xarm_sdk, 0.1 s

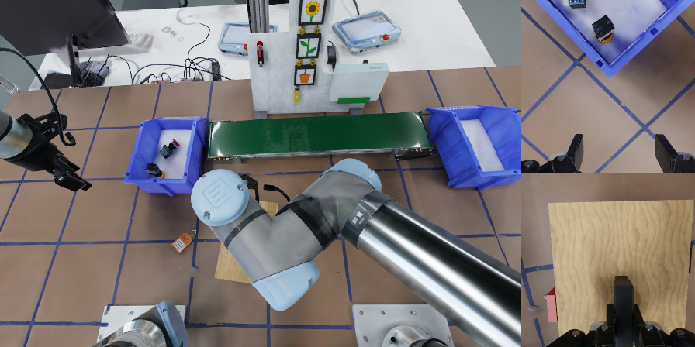R 288 44 209, 0 0 -100, -15 -99 0, 17. L 436 472 270, 0 0 -100, -71 -71 0, 68. Camera 183 -26 814, 41 5 -91, -1 -100 -6
right.set_servo_cartesian([287.6, 44.2, 209.2, -179.8, 0.1, -8.4])
right.set_gripper_position(167)
left.set_servo_cartesian([435.7, 472.5, 270.2, 180.0, 0.0, -45.2])
left.set_gripper_position(656)

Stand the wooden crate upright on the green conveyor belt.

right.set_servo_cartesian([287.8, 44.3, 216.7, -179.8, 0.0, -8.4])
right.set_gripper_position(46)
left.set_servo_cartesian([435.8, 472.5, 270.3, 179.9, 0.0, -45.1])
left.set_gripper_position(654)
